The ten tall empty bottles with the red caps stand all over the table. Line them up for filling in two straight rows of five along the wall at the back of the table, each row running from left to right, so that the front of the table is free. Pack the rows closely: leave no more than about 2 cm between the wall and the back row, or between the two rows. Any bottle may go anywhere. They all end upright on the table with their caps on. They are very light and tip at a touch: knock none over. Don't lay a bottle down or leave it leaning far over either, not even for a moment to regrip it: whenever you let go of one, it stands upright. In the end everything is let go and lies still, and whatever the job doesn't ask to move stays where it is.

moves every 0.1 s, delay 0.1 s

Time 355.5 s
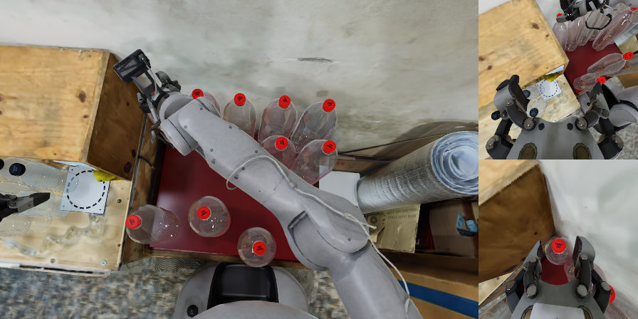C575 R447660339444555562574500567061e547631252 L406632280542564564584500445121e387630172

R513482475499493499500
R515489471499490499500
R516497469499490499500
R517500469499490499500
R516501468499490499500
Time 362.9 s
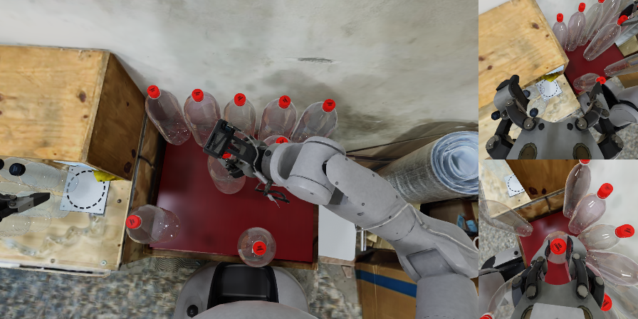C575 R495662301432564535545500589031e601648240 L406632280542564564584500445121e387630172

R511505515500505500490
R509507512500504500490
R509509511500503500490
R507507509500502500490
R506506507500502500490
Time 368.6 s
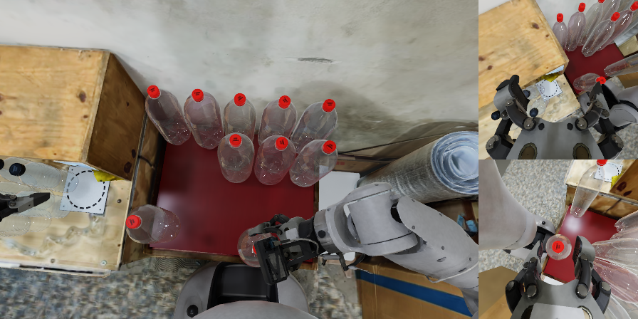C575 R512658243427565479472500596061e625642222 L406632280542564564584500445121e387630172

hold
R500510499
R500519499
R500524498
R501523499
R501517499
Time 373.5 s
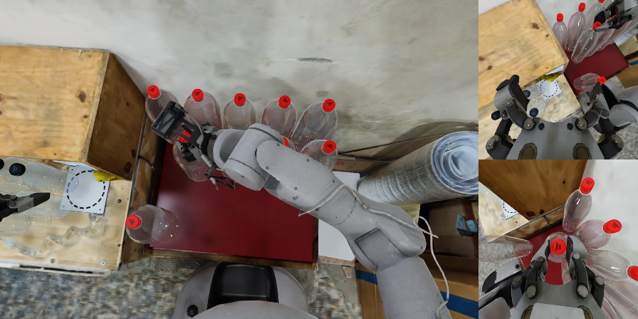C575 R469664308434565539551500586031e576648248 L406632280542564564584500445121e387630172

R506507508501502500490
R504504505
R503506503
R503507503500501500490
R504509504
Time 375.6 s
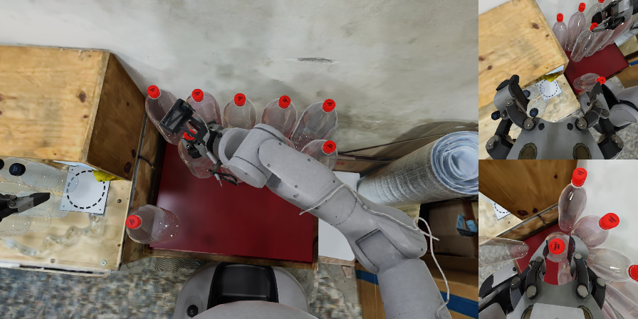C575 R471668311435564541554500584056e577650247 L406632280542564564584500445121e387630172

R500500500500500500506
hold
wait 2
R499487499
R498475498
R492469490500496500500
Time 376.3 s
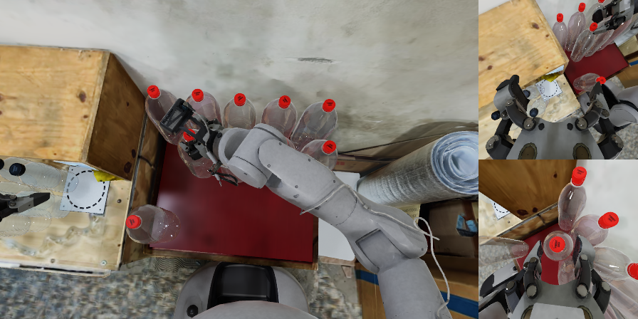C575 R472665311436565541554500584061e577649248 L406632280542564564584500445121e387630172

R487471482500493500500
R484479475501492501500
R482486472501491501500
R481494469500491500500
R481498468499491500500
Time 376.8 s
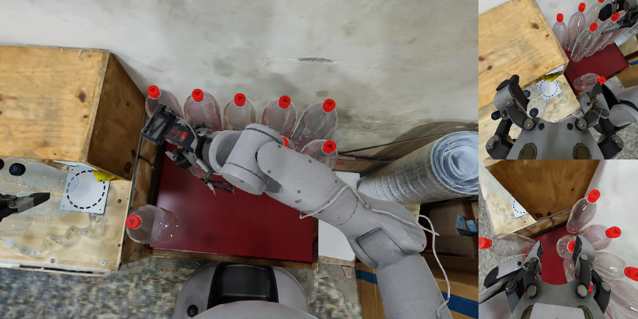C575 R464656298430564532541500591061e574646250 L406632280542564564584500445121e387630172

R480499467499490500500
R481500467500490500500
R481500467500490500500
R481500467500490500500
R481500468500491500500
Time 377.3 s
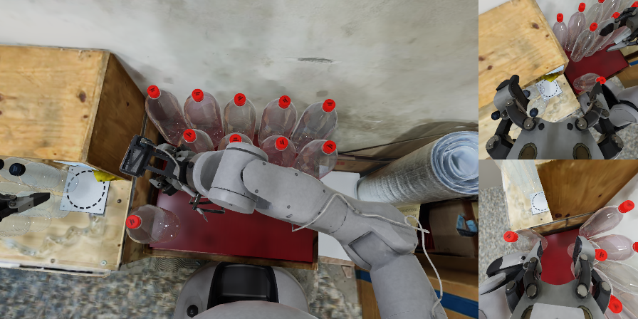C575 R456656284426564521527499596061e571647249 L406632280542564564584500445121e387630172

R481500467499490500500
R481500466499490500500
R481500468500491500500
R488500479500494500500
R490500482500495500500
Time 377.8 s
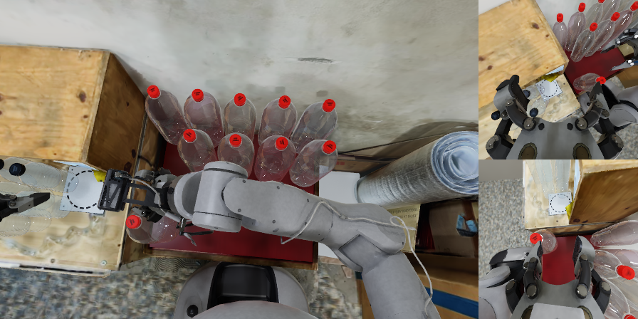C575 R447656270424564510513499599061e566648249 L406632280542564564584500445121e387630172

R489500481500494500500
R488500479499494500500
R492500487499496500500
R494502490500497499500
R494504490500497499500
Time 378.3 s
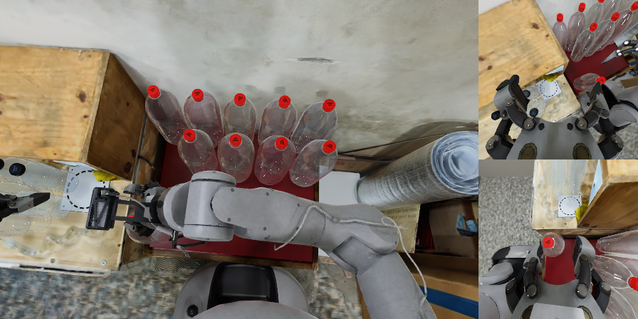C575 R443657263424564504505500600061e563648248 L406632280542564564584500445121e387630172

R494504490
R495503492500498500500
R496502493
R496502493500498500500e500497502
R496502493500497500500e499496502
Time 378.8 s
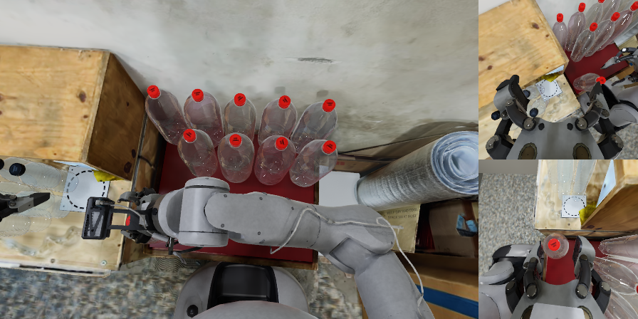C575 R441658259424564502502500600061e562648248 L406632280542564564584500445121e387630172

R496502494
R497501496
R498500498
hold
hold
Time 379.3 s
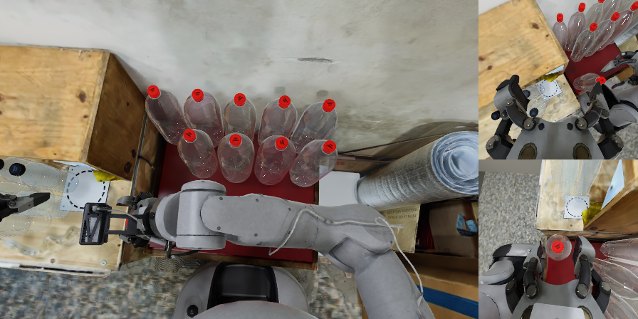C575 R440659258424564501501499600061e562648248 L406632280542564564584500445121e387630172

R500509499
R500518499
R501525499
R501524500
R501518500
R501509501499500500460
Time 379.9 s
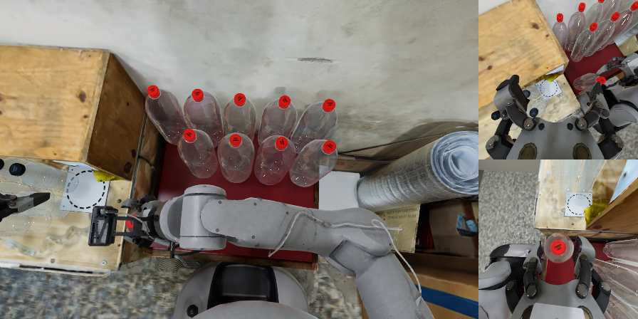C575 R440667257424564501500499600061e563650247 L406632280542564564584500445121e387630172

R501503501499500500460
R501501501500500500468
R501501500500500500487
R501501500500500500487
R500501500500500500487
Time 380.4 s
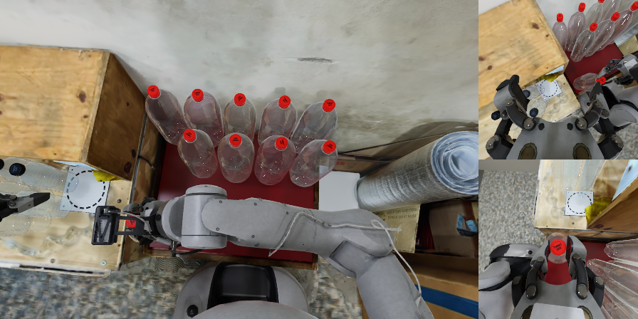C575 R440668258423564500500500600031e563650246 L406632280542564564584500445121e387630172

R500487500
R501473500
R499475500
R498489500
hold
hold
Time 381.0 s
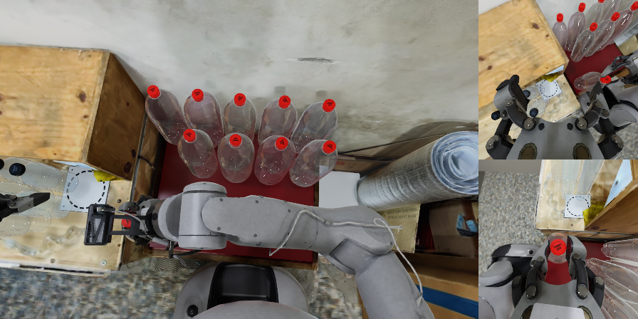C575 R440662258423564501501500600031e562648248 L406632280542564564584500445121e387630172

hold
R500498509499503500490
R500498519499506500490
R501499529500508500490
R501499533501509500490
R501499535500510500490
R501498535500510500490
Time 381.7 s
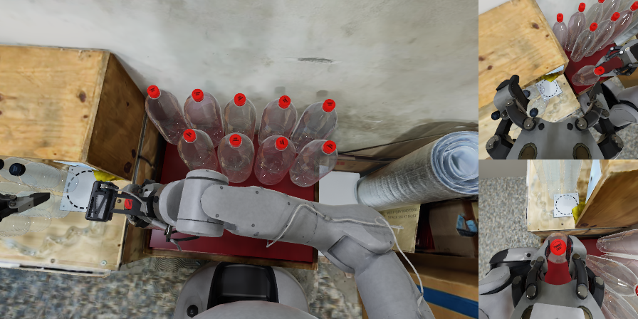C575 R441662271425565510514500599031e561647249 L406632280542564564584500445121e387630172

R501498535501509500490
R500498534501509500490
R500498534500510501490
R499498534500509501490
R499498535500509500490
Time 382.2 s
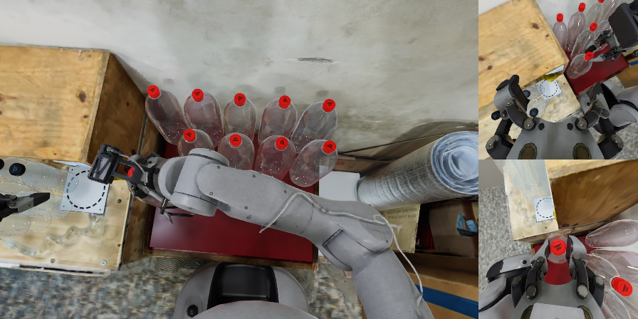C575 R441662290428565524532500595031e558644250 L406632280542564564584500445121e387630172

R498498535500509500490
R499498533501508500490
R500498531501508500490
R501501529500508500490
R501503525500507501490
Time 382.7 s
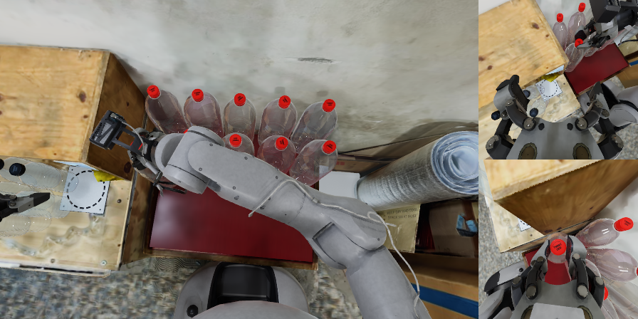C575 R441662305432565534544500590031e554641251 L406632280542564564584500445121e387630172

R502503517500504501490
R502504513500503500490
R502505511500503500490
R501505510500503500490
R501505508
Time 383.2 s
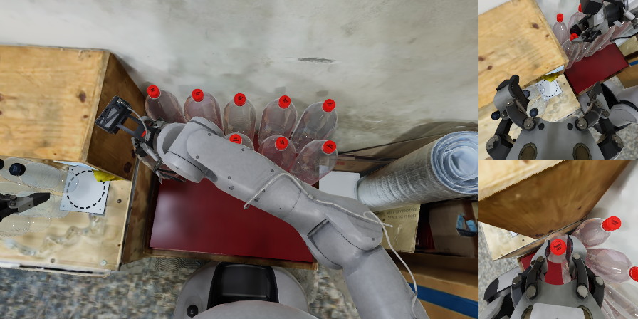C575 R442665311434565538550500587031e552639251 L406632280542564564584500445121e387630172

R501504506501502500490
R501504505
R500506503e503496503
R501507502e503496503
R503506504500501499490
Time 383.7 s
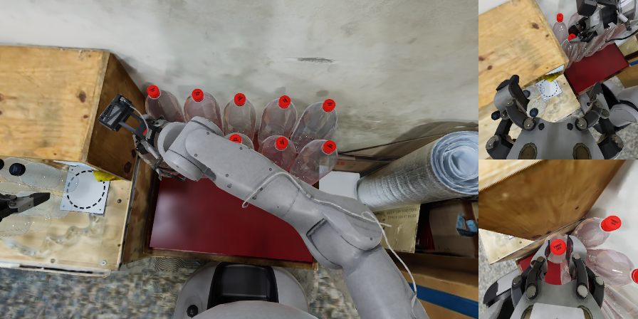C575 R442667313434564539551500586031e552639251 L406632280542564564584500445121e387630172

R503504503
R501501501
hold
hold
R500501500500500500532
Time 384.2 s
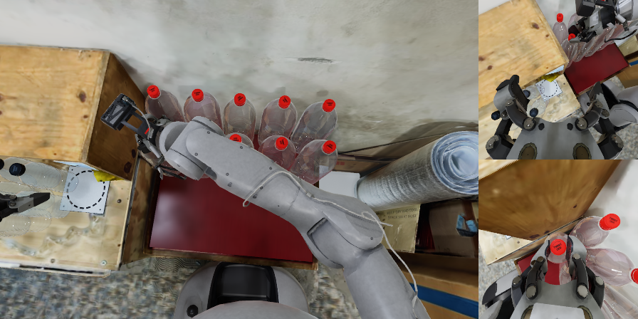C575 R443668314435565539552500586034e552639251 L406632280542564564584500445121e387630172

R500501500500500500532
R500500501500500500523
R500500501500500500506
hold
hold
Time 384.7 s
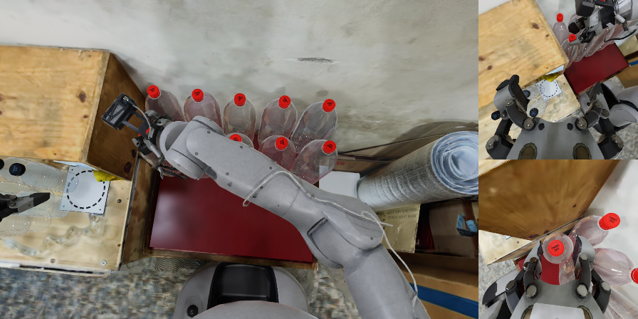C575 R443668314435565539552500586061e553638252 L406632280542564564584500445121e387630172

hold
R500488499
R501476498
R503470491501498501500
R506472484501496501500
R510480479500495500500
R512485476500494500500
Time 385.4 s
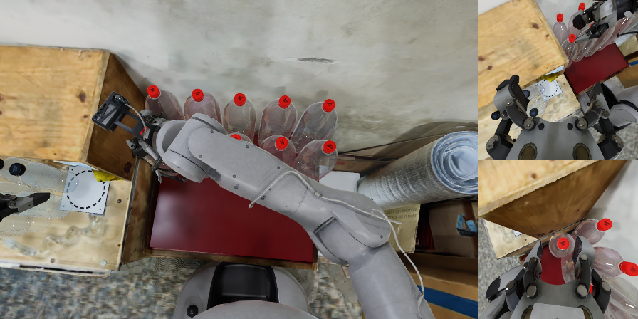C575 R445656306432565535546500589061e557637253 L406632280542564564584500445121e387630172

R513491473500493500500
R513496472500493500500
R514498471500493500500
R514498470500492500500
R513499470500492500500
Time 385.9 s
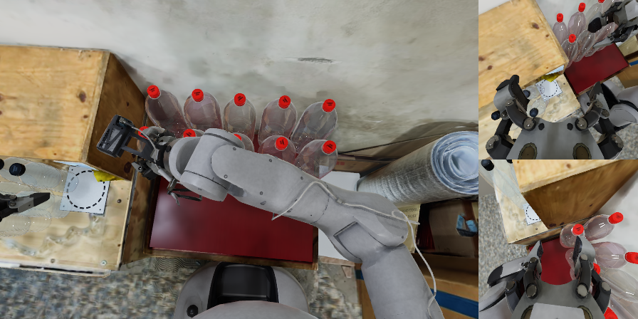C575 R450653291428564525533500594061e566640253 L406632280542564564584500445121e387630172

R513498471500492500500
R513498473500493500500
R511499478500494500500
R509500482500495500500
R506500491
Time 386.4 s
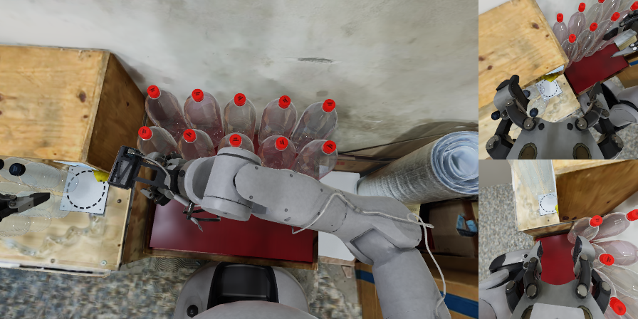C575 R455652279425564517522500598061e572643252 L406632280542564564584500445121e387630172

R505500493500498500500
R505500491500498499500
R505500491500498499500
R504499493500498500500
R505500494
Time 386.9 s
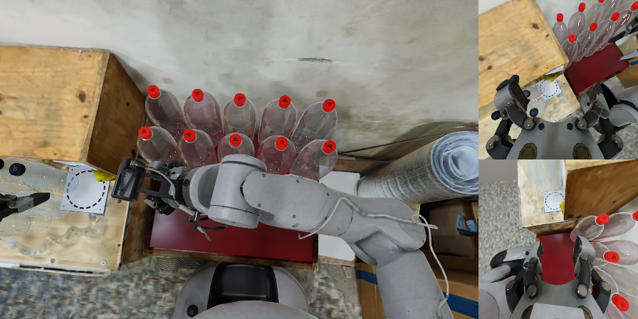C575 R456652275425564515518499598061e574644251 L406632280542564564584500445121e387630172

R505500494499498500500
R504500494
R504500496500499500500
R503501497
R502501499e504496502
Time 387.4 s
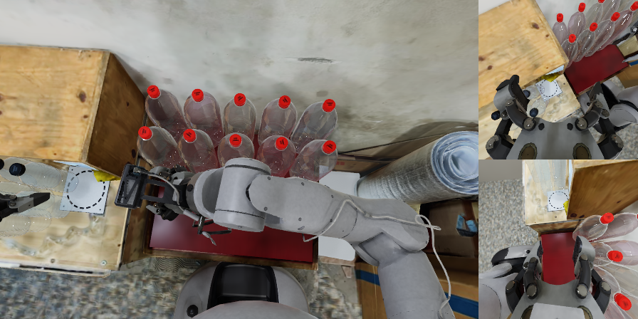C575 R457652272424564512516500599061e575644251 L406632280542564564584500445121e387630172

Re503496502
R502501501
hold
hold
hold
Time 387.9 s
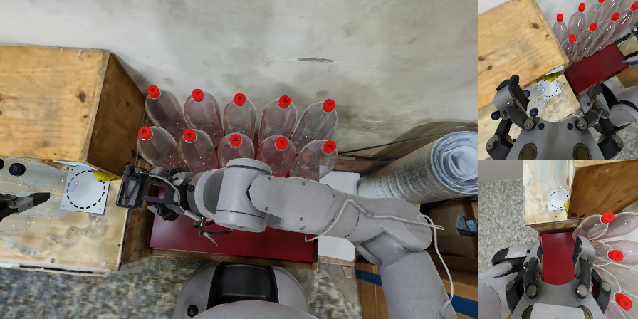C575 R458652272424564512516500599061e576643251 L406632280542564564584500445121e387630172

hold
hold
hold
hold
hold
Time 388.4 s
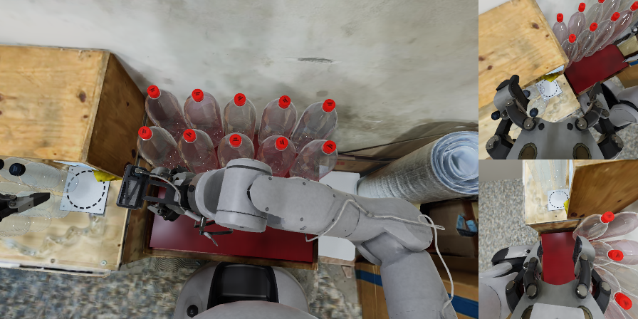C575 R458652272424564512516500599061e576643251 L406632280542564564584500445121e387630172

hold
hold
hold
hold
hold
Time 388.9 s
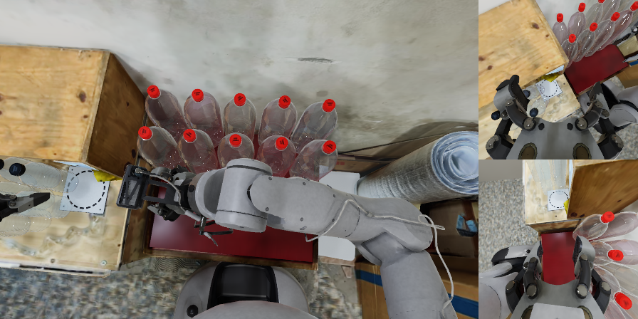C575 R458652272424564512516500599061e576643251 L406632280542564564584500445121e387630172

done
